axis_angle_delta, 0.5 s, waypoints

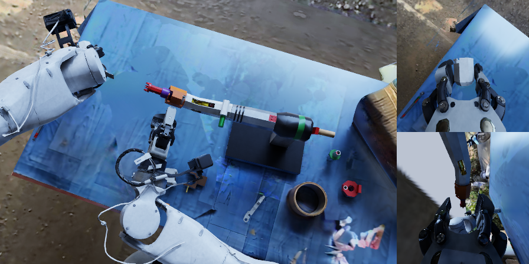R 485 99 163, 100 -8 2, 4 30 -95, 58. L 657 381 77, 60 36 -72, 52 -85 1, 45. Camera 232 -15 857, 30 5 -95, 17 -98 0

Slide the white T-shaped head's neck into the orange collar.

right position: 0.0 0.1 0.0; rotation: -0.29 -0.95 0.07 0.3; gripper: 5.9
left position: -0.2 0.2 1.1; rotation: 0.74 0.01 0.67 0.3; gripper: 0.0
